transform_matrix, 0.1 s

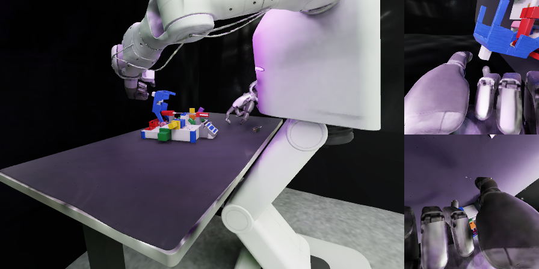R 301 -170 38, 0 48 -88, -98 19 10, 53, tips -44 -64 202, -42 -126 201, -18 -75 99, 1 -78 90, 19 -87 80. L 606 85 196, -9 -94 -33, 62 21 -75, 35, tips -46 74 198, -44 118 198, -17 75 101, 3 76 93, 21 82 84. Camera -30 775 243, 47 -85 -26, -88 -48 0
right matrix: -0.213 -0.977 -0.003 0.301 -0.859 0.186 0.478 -0.170 -0.466 0.104 -0.879 0.038; gripper: 0.053; thumb: -0.044 -0.064 0.202; index: -0.042 -0.126 0.201; middle: -0.018 -0.075 0.099; ring: 0.001 -0.078 0.090; little: 0.019 -0.087 0.080
left matrix: -0.777 0.623 -0.093 0.606 0.277 0.205 -0.939 0.085 -0.565 -0.755 -0.332 0.196; gripper: 0.035; thumb: -0.046 0.074 0.198; index: -0.044 0.118 0.198; middle: -0.017 0.075 0.101; ring: 0.003 0.076 0.093; little: 0.021 0.082 0.084

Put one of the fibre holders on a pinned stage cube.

right matrix: -0.215 -0.972 0.096 0.271 -0.835 0.234 0.498 -0.146 -0.506 0.027 -0.862 0.052; gripper: 0.056; index: -0.041 -0.125 0.201
left matrix: -0.777 0.622 -0.093 0.605 0.277 0.205 -0.939 0.085 -0.565 -0.756 -0.332 0.196; gripper: 0.036; thumb: -0.046 0.075 0.198; index: -0.043 0.118 0.198
